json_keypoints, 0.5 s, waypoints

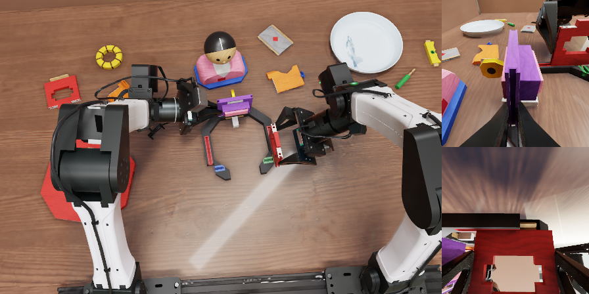R 303 -82 51, -9 70 -71, -99 -11 2, 80. L 402 54 46, 8 -96 -29, -100 -7 -4, 9. Camera 30 52 850, 33 0 -94, -6 -100 -2
{"right": {"points": [314.5, -165.8, 136.4, 353.0, -76.4, 50.3, 253.9, -87.5, 52.2]}, "left": {"points": [393.1, 168.3, 80.1, 387.8, 52.7, 45.4, 416.8, 54.7, 46.4]}}

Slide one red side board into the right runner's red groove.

{"right": {"points": [313.9, -167.9, 138.4, 359.6, -78.0, 52.2, 247.1, -90.0, 54.3]}, "left": {"points": [393.1, 168.3, 80.1, 392.3, 53.0, 45.5, 412.3, 54.4, 46.2]}}
